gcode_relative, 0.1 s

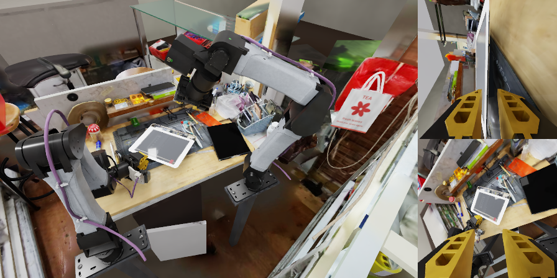R 210 -95 316, 58 12 -81, -41 -81 -42, 40. L 285 83 38, 36 -89 -29, -23 22 -95, 20. Camera -266 75 682, 61 -32 -73, -45 -89 1

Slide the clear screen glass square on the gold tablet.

T1 G91 G1 X0.0 Y0.0 Z0.0 A0.0 B0.0 C0.0 S40.3
T2 G91 G1 X-2.0 Y2.2 Z0.5 A-0.2 B0.0 C0.1 S19.5
